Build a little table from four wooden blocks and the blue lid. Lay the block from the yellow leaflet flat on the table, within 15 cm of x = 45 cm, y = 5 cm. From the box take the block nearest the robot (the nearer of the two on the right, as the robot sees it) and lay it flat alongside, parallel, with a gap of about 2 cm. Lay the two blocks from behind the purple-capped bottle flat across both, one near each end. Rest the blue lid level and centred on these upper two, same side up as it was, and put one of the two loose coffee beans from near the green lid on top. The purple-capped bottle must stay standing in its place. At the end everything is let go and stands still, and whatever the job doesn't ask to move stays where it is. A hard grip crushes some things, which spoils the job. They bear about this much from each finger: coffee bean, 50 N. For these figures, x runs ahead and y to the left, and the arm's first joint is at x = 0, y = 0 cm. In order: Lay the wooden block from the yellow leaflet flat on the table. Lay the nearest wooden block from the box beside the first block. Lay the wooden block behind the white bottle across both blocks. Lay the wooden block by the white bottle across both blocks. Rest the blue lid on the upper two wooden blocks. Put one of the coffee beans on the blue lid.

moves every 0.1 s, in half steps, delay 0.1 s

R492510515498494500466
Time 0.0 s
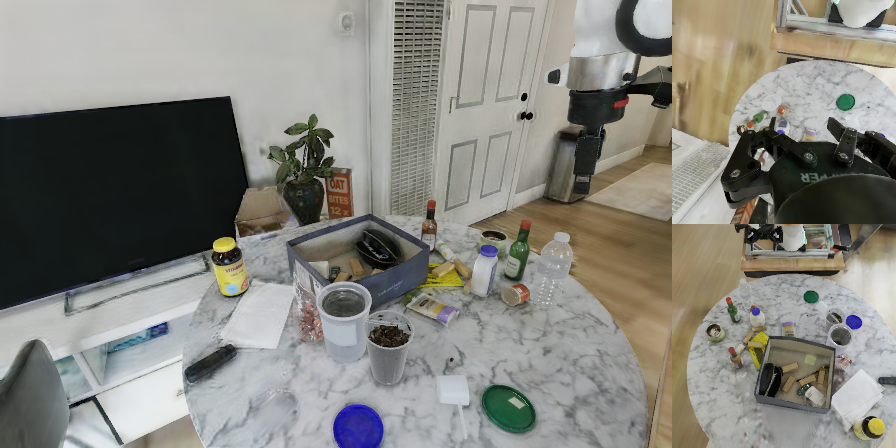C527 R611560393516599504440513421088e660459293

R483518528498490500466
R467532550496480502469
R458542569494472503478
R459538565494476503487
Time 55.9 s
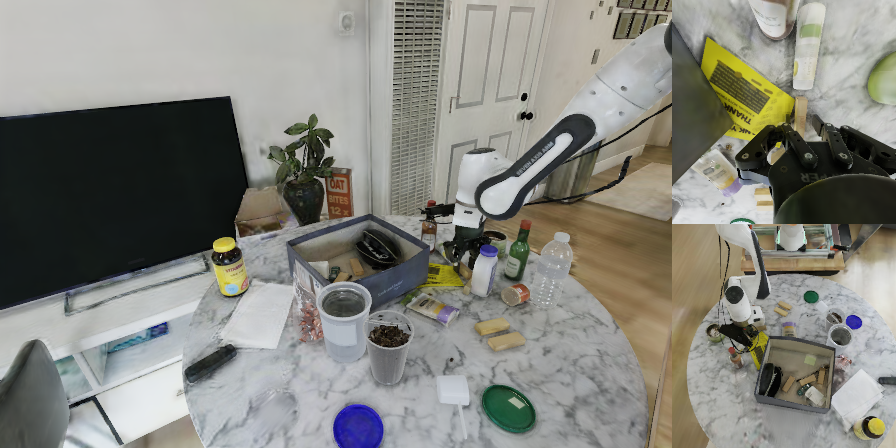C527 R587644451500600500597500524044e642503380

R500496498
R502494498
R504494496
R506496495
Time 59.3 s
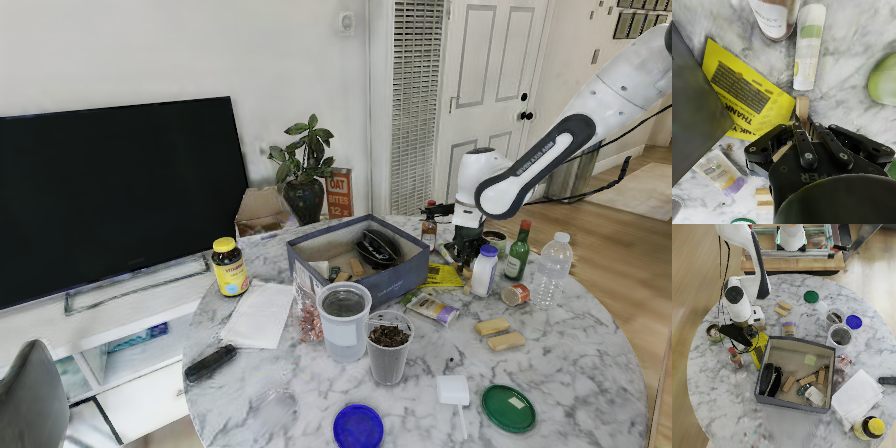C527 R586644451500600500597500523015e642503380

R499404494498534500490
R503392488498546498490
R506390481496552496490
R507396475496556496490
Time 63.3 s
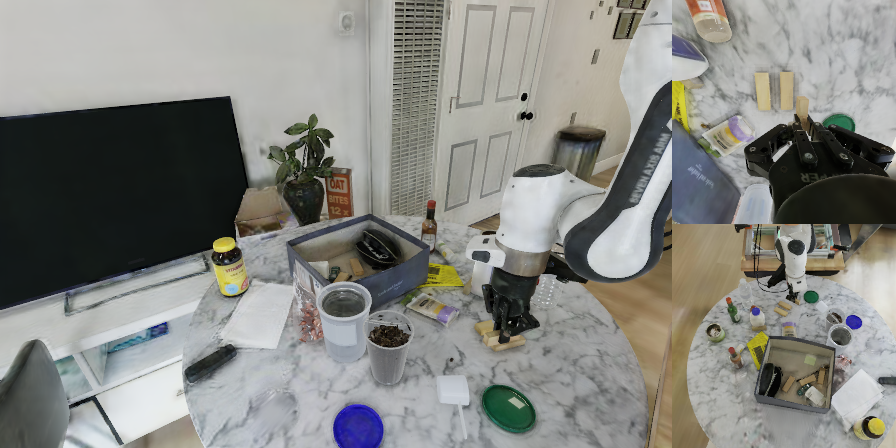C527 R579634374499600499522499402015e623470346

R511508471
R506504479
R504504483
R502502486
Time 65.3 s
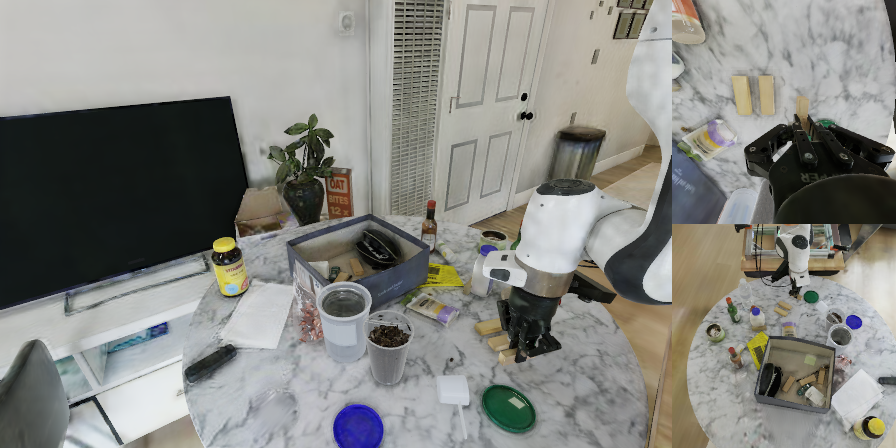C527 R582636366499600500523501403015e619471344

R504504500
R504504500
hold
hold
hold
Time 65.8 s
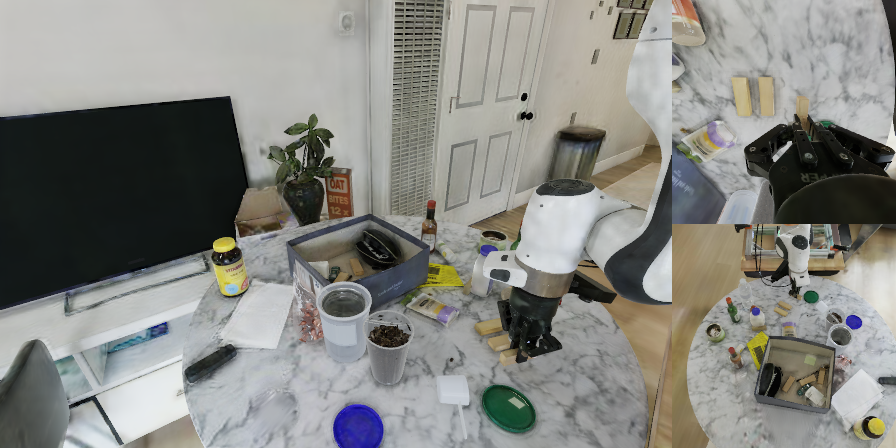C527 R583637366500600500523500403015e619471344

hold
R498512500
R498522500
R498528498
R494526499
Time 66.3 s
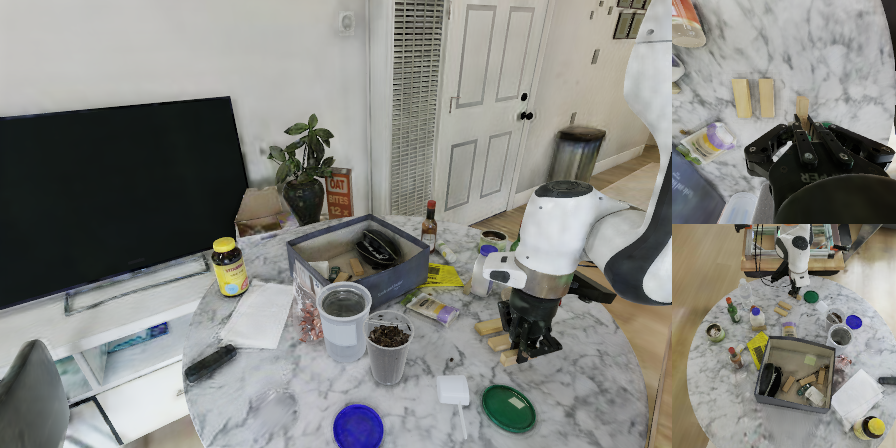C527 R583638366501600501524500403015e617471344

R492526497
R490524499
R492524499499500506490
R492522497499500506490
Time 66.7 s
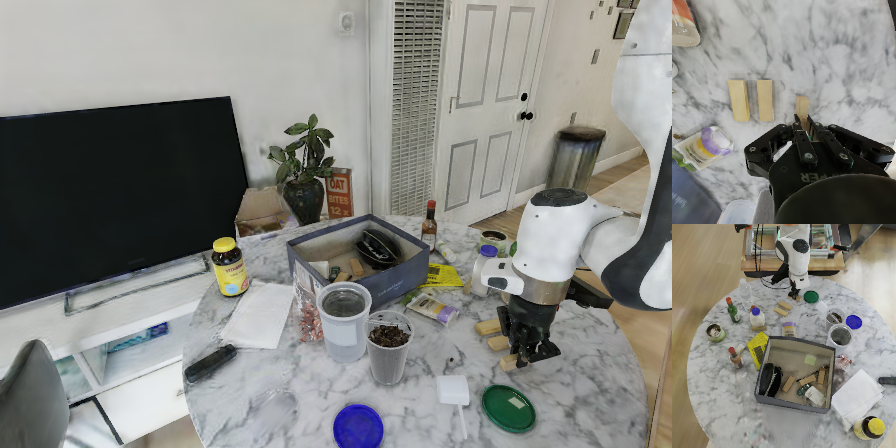C527 R584641366502600501524500403015e614474345

R492520497499500506490
R490516497
R490514497
R490510497
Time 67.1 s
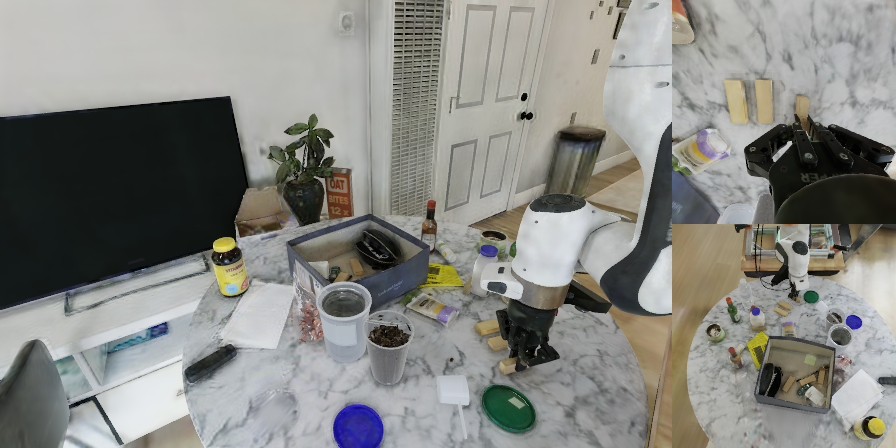C527 R584643366502600500524500403015e611476346

R492506497
R492504497
R492502497
R494502499
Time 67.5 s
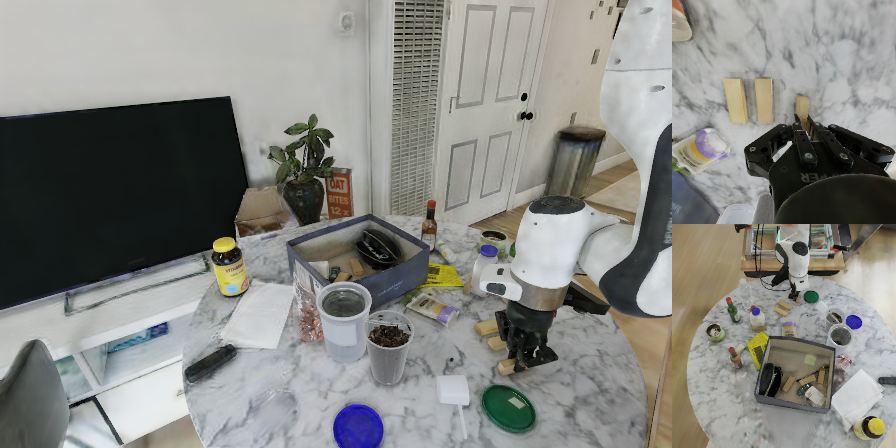C527 R583644366501600500524500403015e611476347

R498502498
hold
hold
hold
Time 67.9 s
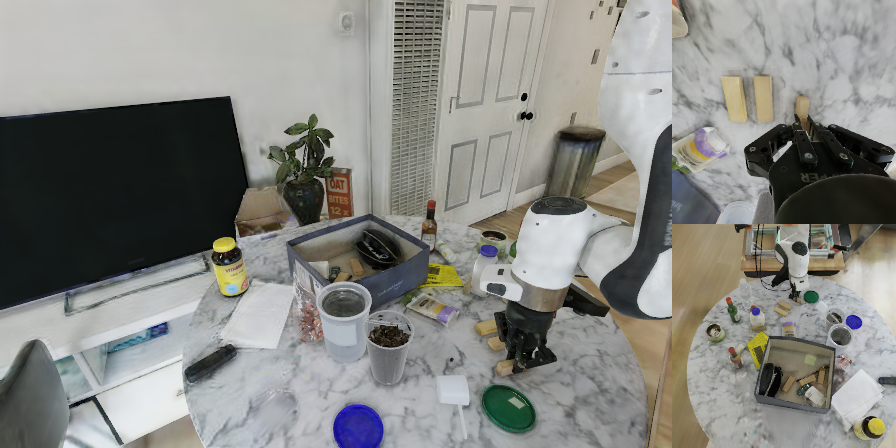C527 R582644366500600500524500403015e610477347

hold
R502500500500500500521
R502500500500500500521
R502500500500500500521
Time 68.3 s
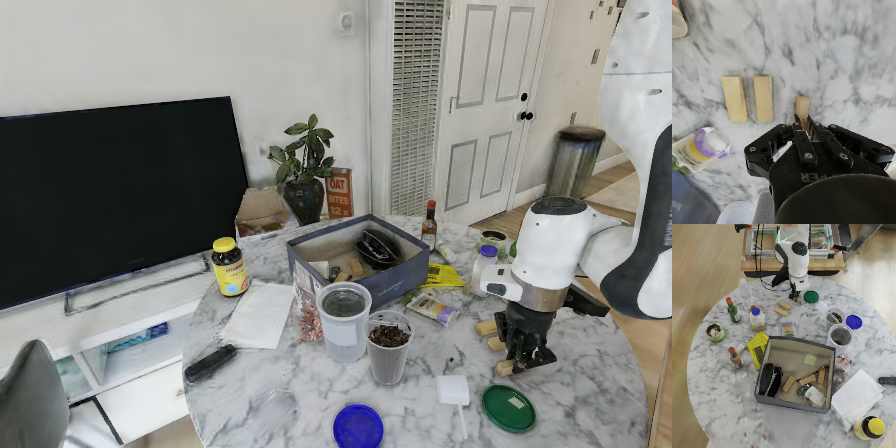C527 R582644366499600500524500403015e610477347

R500500500500500500512
hold
hold
hold
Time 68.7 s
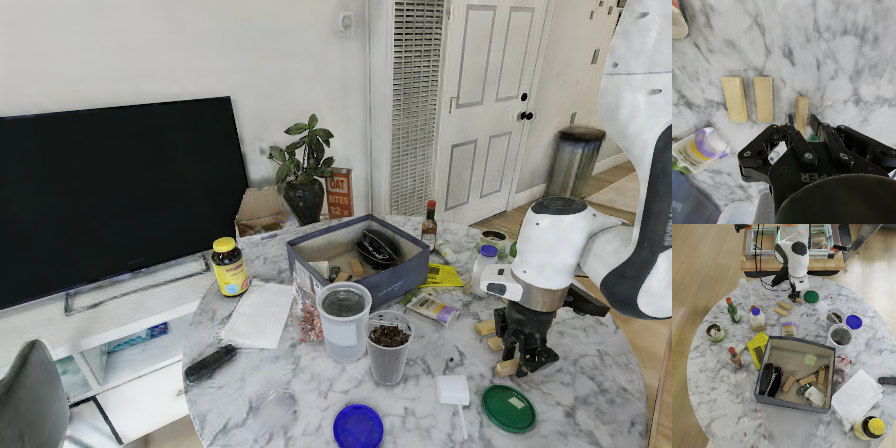C527 R582644366499600500523500403036e611477347

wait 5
R500478498
R500458498
R502450500494514499500
R510446503489528493500
R517448508485538490500
R519454506483544488500
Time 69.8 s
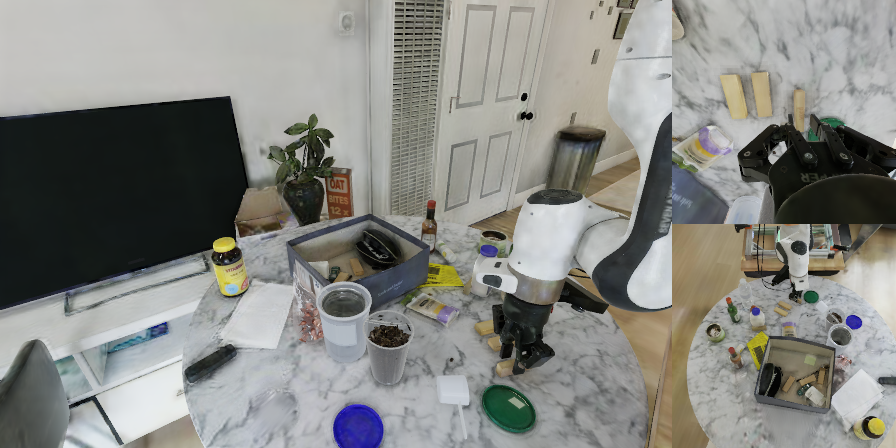C527 R580640365498600496515496401036e617474349

R518462502482546486540
R514466498480546484540
R510470501480546484540
R504470502480546484540
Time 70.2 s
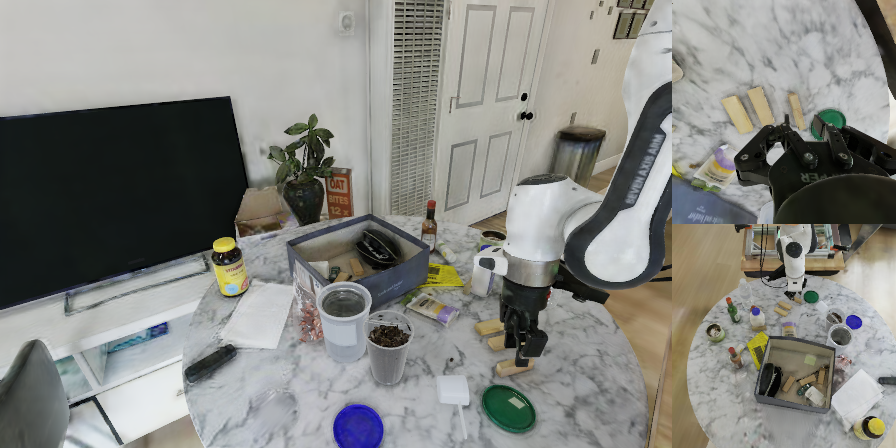C527 R582636366501599487490487401052e626472349

R504470504480548482533
R502470504480550480525
R500470502481550478516
R496470502481550478507
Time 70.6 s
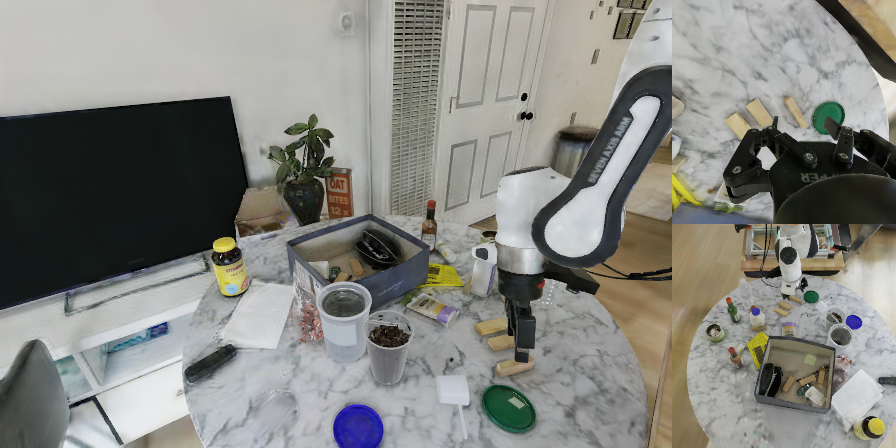C527 R583634367504597477466480408085e628471350

R494472501481550476500
R494472499479550476500
R492474499479552476500
R492478501479552474500
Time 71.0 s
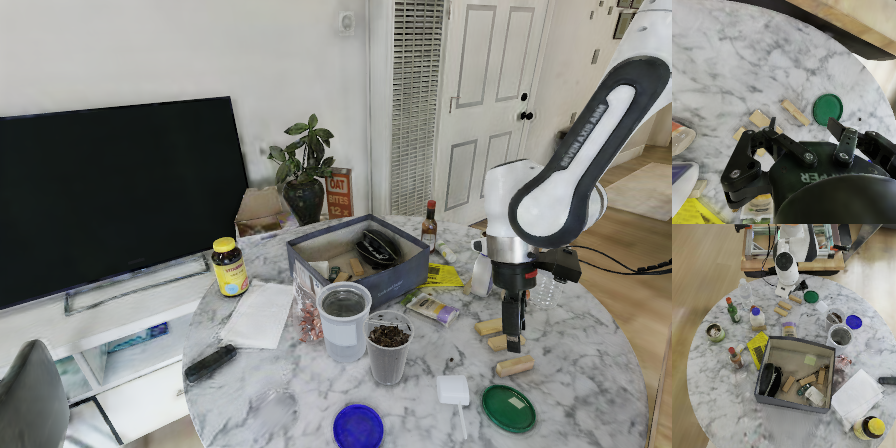C527 R583631368508594468443478421089e628471350

R490480501479550472500
R488484501479550472500
R484484500479548472500
R482484498479548470500
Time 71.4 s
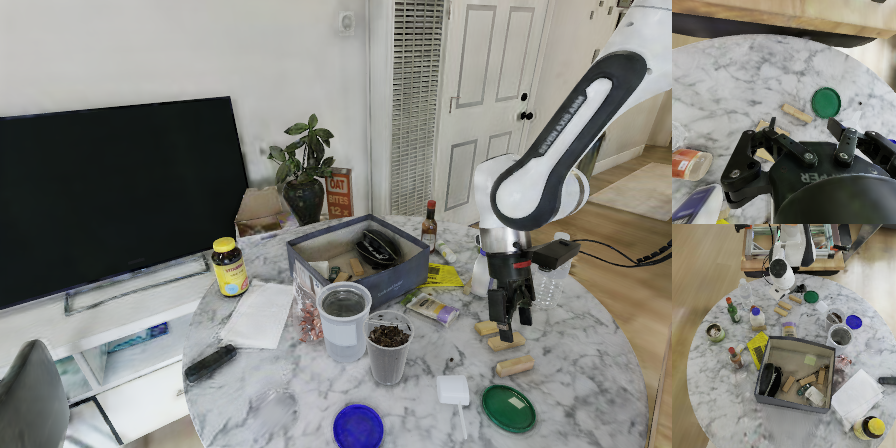C527 R584629370511591460425481437089e628472351

R482484498478548468500
R482482500478548468500
R480482502478546466500
R480480504478546466500
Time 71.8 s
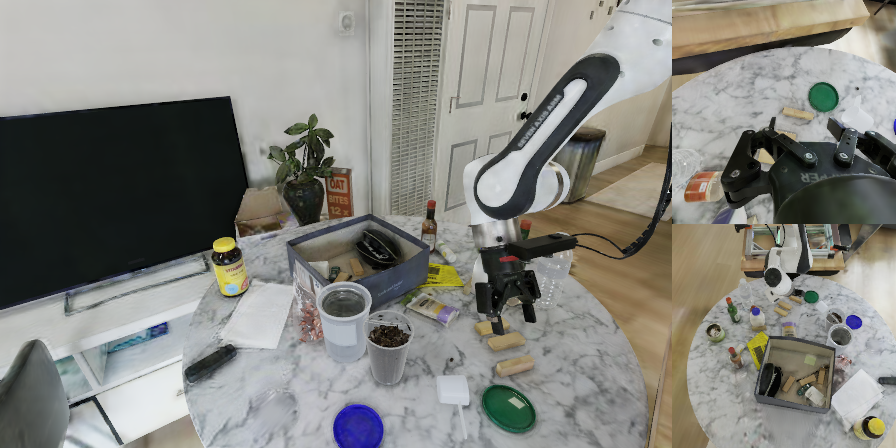C527 R583627372513585450409491460089e627475355

R480484500483532476500
R479488494486520485500
R481490488489510491500
R484488486491506495500
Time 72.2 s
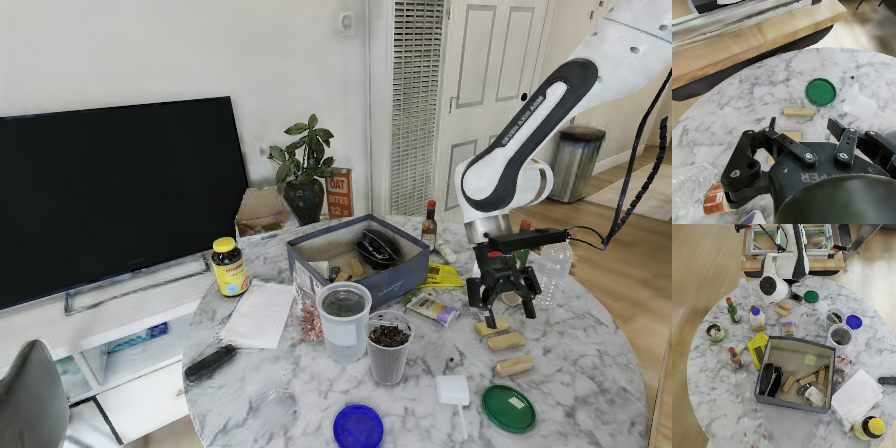C527 R583627374515581444404499474089e625478358

R484486486492506497500
R486486487492504497500
R489488489494504499500
R493494495
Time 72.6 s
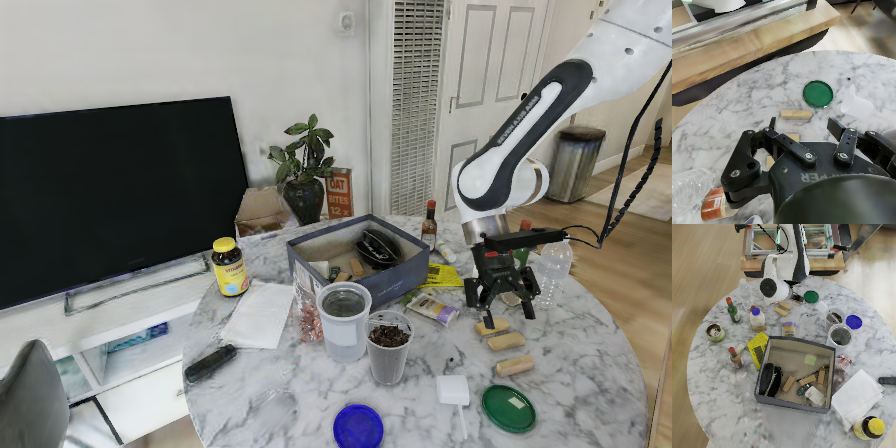C527 R581626372515579441403500476089e625479359

R498498496
hold
hold
hold
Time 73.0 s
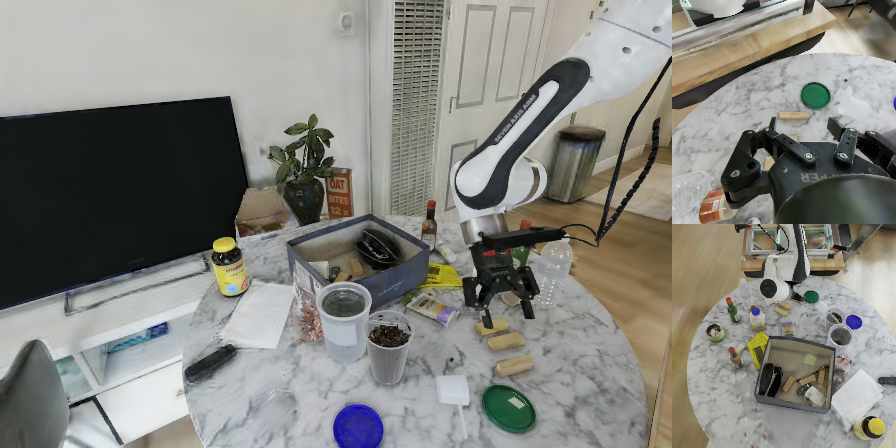C527 R581625372514579440403500477089e624479359

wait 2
R501516494
R505532489
R508556481
R509572477
R508568481
R508564481
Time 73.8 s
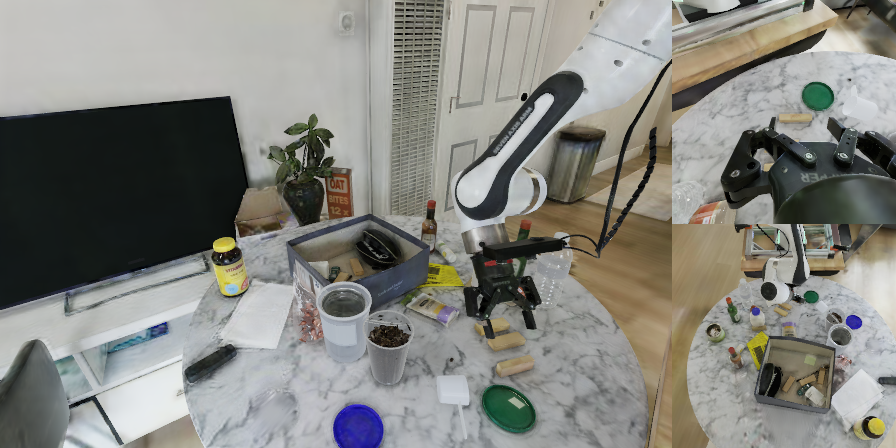C527 R582631369514577438403500478089e623482361

R509554487506496499500
R509548491506496499500
R509542493508496499500
R508534497508496501500
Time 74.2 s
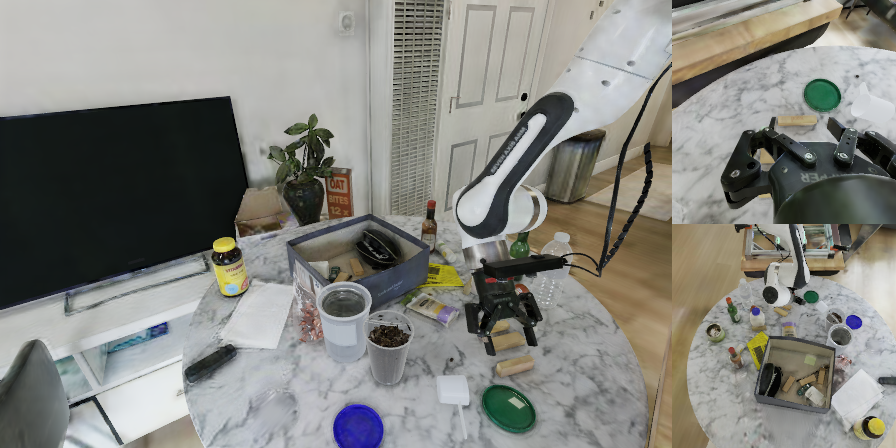C527 R582638366514577437402500478089e622486365

R508530499508496501500
R510526499508494499500
R510526499508494499500
R510526497508494499500
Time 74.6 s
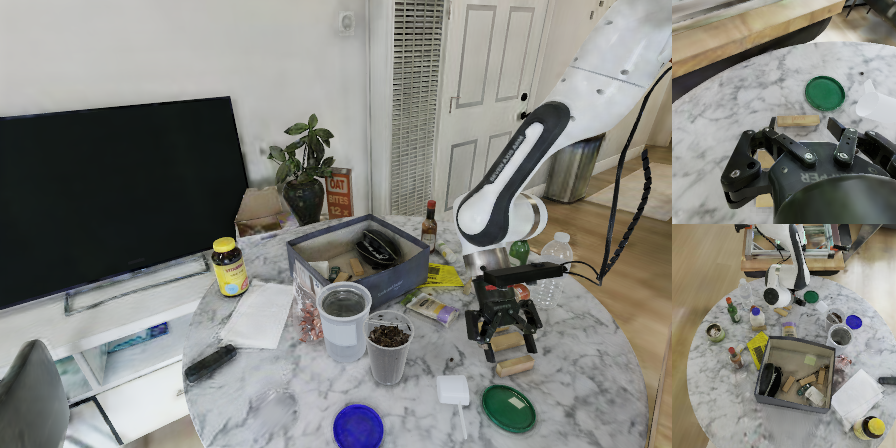C527 R582642365513577437402499478089e621488366

R510526497508496499500
R508522499508496499500
R508516501506496501500
R508512503506496501500
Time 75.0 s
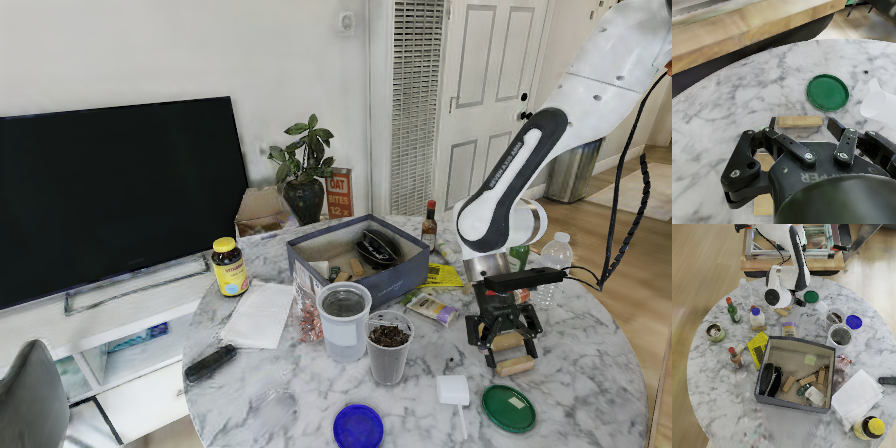C527 R582644364514577438402500478089e620490367

R509508505508496501500
R507508505508496501500
R507508505508496501500
R508506501506496499500
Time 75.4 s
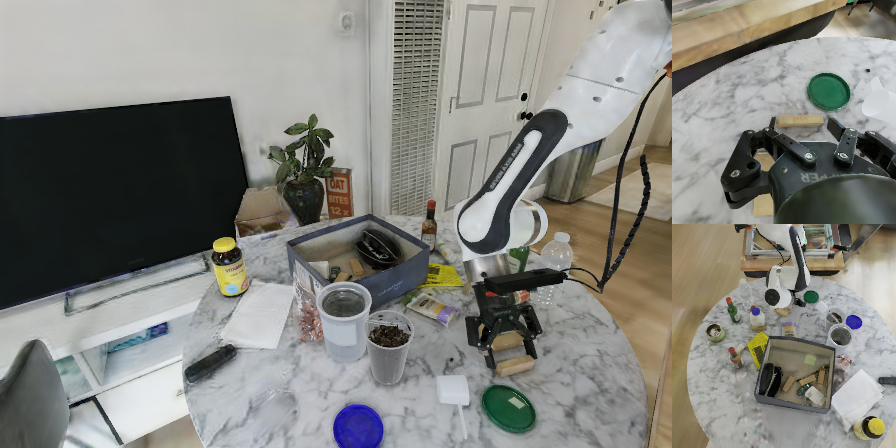C527 R582645365514578439403499478089e620490367

R506502499
hold
hold
R500496500
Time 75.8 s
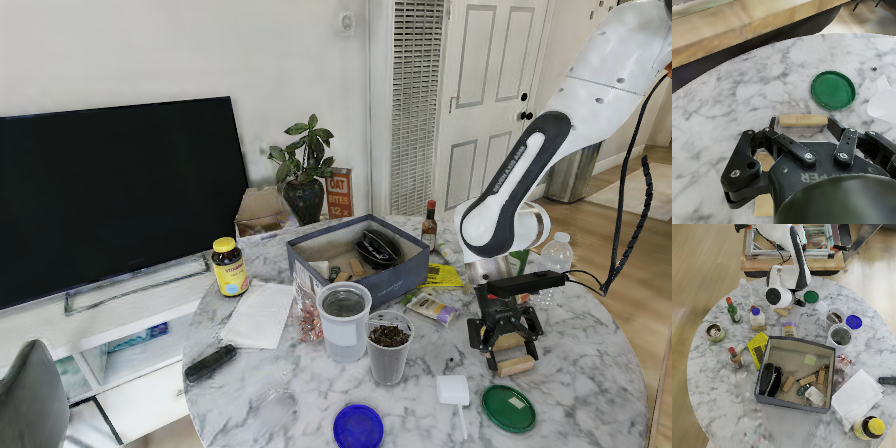C527 R583646365515579440403500476089e620490367

R498494500
R498494500
R498494500
R500494500
R500496500
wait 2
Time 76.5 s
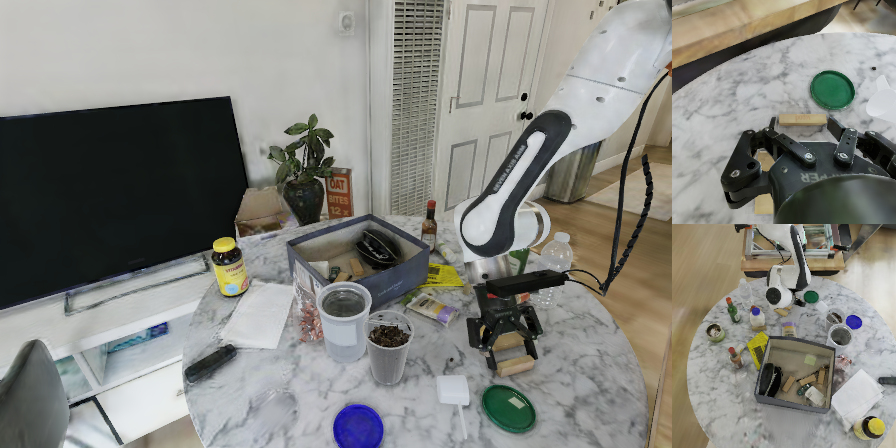C527 R583645365515579441403500476089e620490367

hold
hold
R500498498498500500460
R500498500498500500460
R500498500498500500460
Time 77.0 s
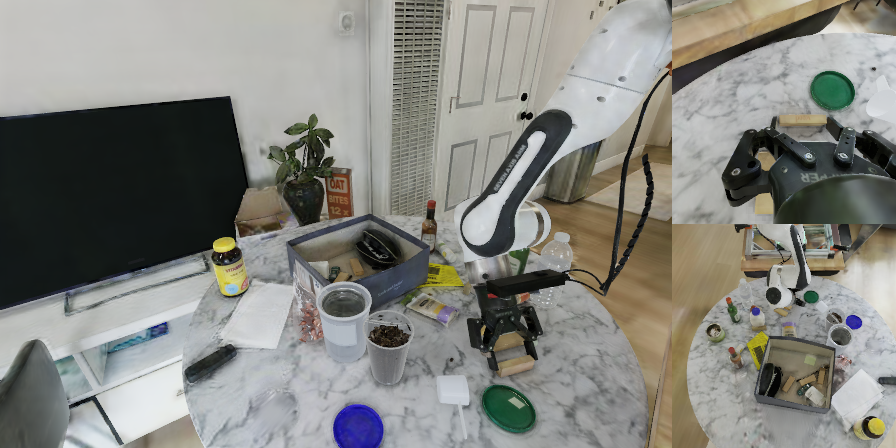C527 R583645365515579441403500476081e620489367

R500498500498500500460
R502500498498500500460
R502500498498500500460
R500500498498500500460
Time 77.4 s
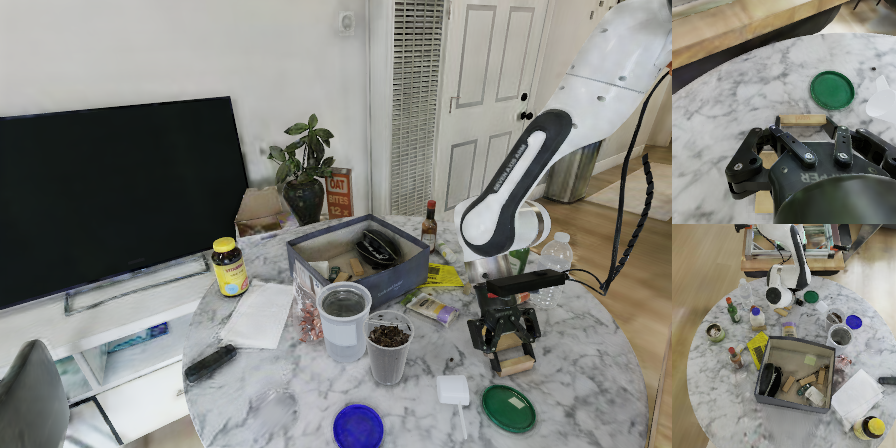C527 R583645365515579441403500476075e620489367

hold
hold
hold
hold
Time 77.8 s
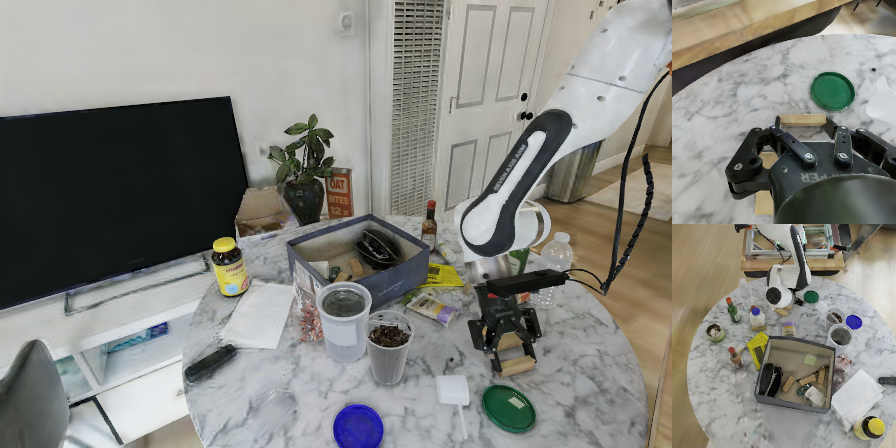C527 R583645364515579440403501476075e620489367

R497482508500502500490
R496464515502502498490
R496454521508510485490
R497448525517516472490
R499452526524522463490
R501458526528522459490
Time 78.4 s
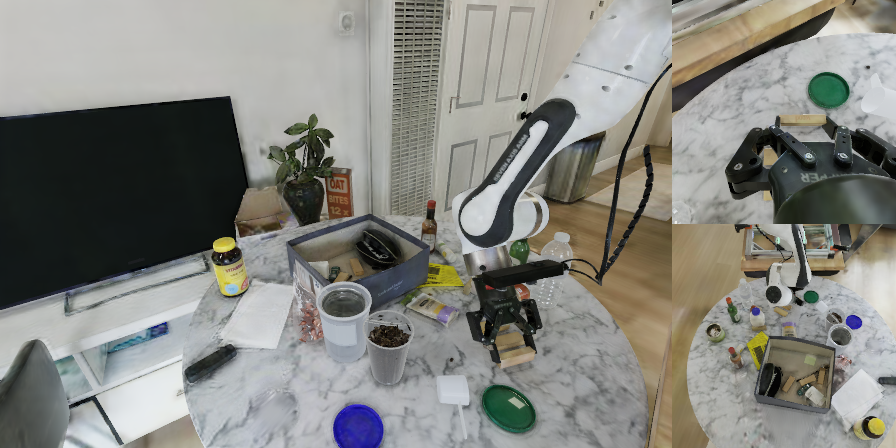C527 R583641366517579441402506480075e620487365

R507464525531522456490
R511468527533522456490
R513470529533522456490
R514472531535524458490
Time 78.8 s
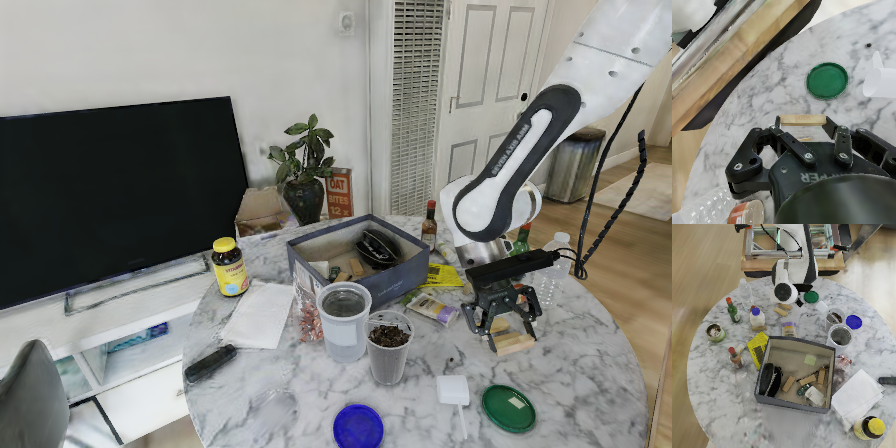C527 R583635370528582450405530496075e616482357

R514474531536524460490
R514476533538524461490
R514476533538524463490
R512478533540524463490
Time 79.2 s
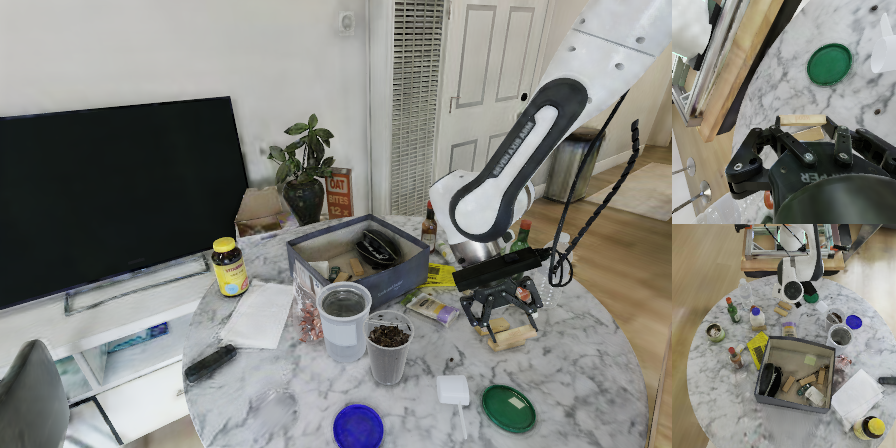C527 R585631373539583460413548514075e612480352

R512478531540524465490
R510478531543524467490
R510480531543524469490
R512480533545524469490
